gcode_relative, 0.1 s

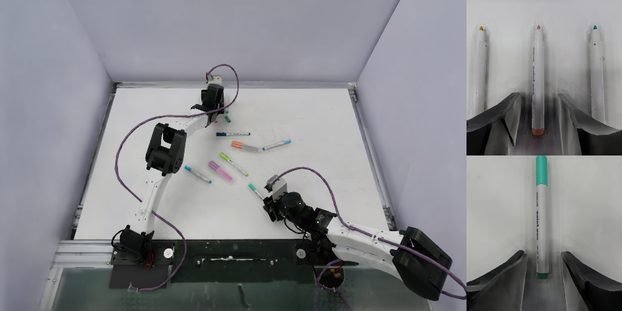R 172 -127 23, 63 52 -58, 64 -77 1, 32. L 628 95 20, 84 3 -55, 3 -100 -1, 40. Camera -164 13 954, 50 -1 -87, 0 -100 1

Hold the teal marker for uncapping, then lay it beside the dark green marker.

T1 G91 G1 X0.3 Y0.1 Z-2.2 A0.2 B-0.1 C0.0 S31.9
T2 G91 G1 X0.2 Y0.2 Z3.3 A-0.1 B-0.4 C0.1 S40.3
